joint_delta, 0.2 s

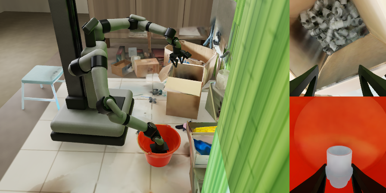R joints -28 46 -51 -74 -35 -2 -56, 425 -297 37, 0 0 -100, 95 33 -1, 35. L joints -80 42 -66 -79 37 71 -43, 522 258 397, 17 2 -99, -66 -74 -13, 59. Camera 448 -1290 1165, -9 82 -56, 99 11 0

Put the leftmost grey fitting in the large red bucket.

R506485508522490491504465 L500504502494503499508499
